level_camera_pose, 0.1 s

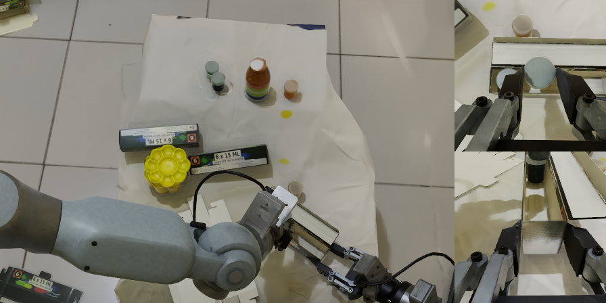R 177 1139 298, -76 33 57, 60 1 80, 36. L 107 1067 349, 35 81 47, 80 0 -60, 30. Camera 1113, 0 91 41, 100 0 0
R544785324424533557560501580036 L527767337535581547580500440030

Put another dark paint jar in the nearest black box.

R544785324424532557560501580033 L527767337535581547580500439015
